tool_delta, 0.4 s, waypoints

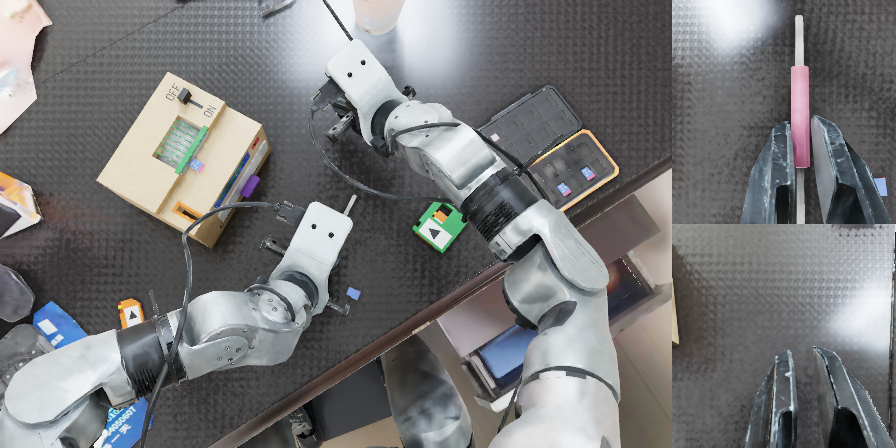R -5 672 295, -54 65 54, 71 1 70, 10. L -17 691 115, 29 78 56, 89 -1 -45, 9. Camera 720, -1 98 20, 100 1 0

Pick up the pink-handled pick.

R503505499498501499500 L543495540534502458491
